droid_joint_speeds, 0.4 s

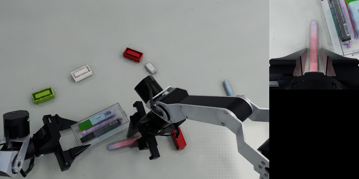R joints 35 112 58 -23 -28 115, 252 -22 15, -10 50 -86, 98 20 0, 31. L joints -7 107 22 36 46 40, 277 123 24, 35 -78 -52, 91 40 0, 72. Camera 31 -16 719, 49 -3 -87, -7 -100 0

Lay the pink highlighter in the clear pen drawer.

[0.01, -0.02, 0.00, 0.00, 0.01, 0.02, 0.95, 0.00, 0.00, 0.00, 0.00, 0.00, 0.00, 0.29]
